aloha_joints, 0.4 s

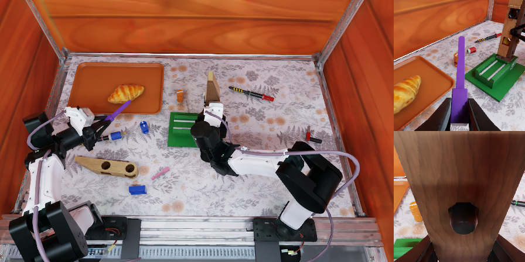R joints 54 96 45 26 52 21, 359 -63 164, 96 -4 -26, -5 -100 -1, 42. L joints 25 61 33 -12 68 39, 288 268 211, 65 -72 -25, -74 -67 -2, 14. Camera -146 5 957, 48 -2 -88, 0 -100 3
[0.439, 1.058, 0.573, -0.207, 1.187, 0.687, 0.15, 0.945, 1.676, 0.784, 0.453, 0.916, 0.364, 0.46]

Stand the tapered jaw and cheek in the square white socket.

[0.439, 1.058, 0.573, -0.207, 1.187, 0.687, 0.00, 0.946, 1.696, 0.764, 0.487, 0.913, 0.365, 0.43]
